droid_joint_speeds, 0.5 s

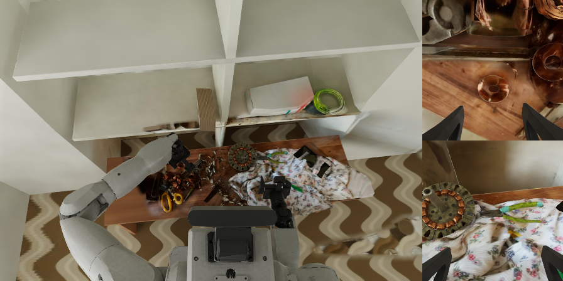R joints 31 -3 -2 125 -5 -27 1, 442 -234 115, 92 3 -40, 1 -100 -4, 89. L joints 48 46 -73 -92 -28 -3 77, 548 194 44, -2 -2 -100, -68 73 -1, 56. Camera 37 50 1335, 44 -1 -90, 0 -100 1

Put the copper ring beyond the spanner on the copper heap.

[0.00, 0.00, 0.00, 0.00, 0.00, 0.00, 0.00, 0.01, -0.05, -0.04, -0.03, 0.09, -0.04, -0.02, -0.08, 0.78]
